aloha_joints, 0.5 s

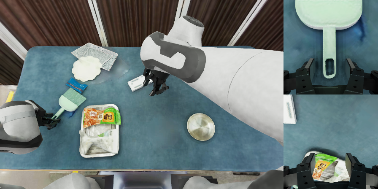R joints 18 -1 -1 -135 30 124 12, 423 -36 193, -21 36 -91, -86 -51 0, 46. L joints 33 11 0 -153 -77 157 96, 343 446 22, 34 -24 -91, -56 -83 0, 46. Camera 108 -7 852, 40 1 -92, -1 -100 -1
[0.574, 0.199, -0.004, -2.669, -1.343, 2.735, 1.671, 0.54, 0.318, -0.013, -0.022, -2.360, 0.520, 2.169, 0.212, 0.54]

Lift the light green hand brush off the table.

[0.574, 0.201, -0.004, -2.666, -1.342, 2.735, 1.676, 0.09, 0.308, -0.005, -0.031, -2.349, 0.514, 2.158, 0.197, 0.54]
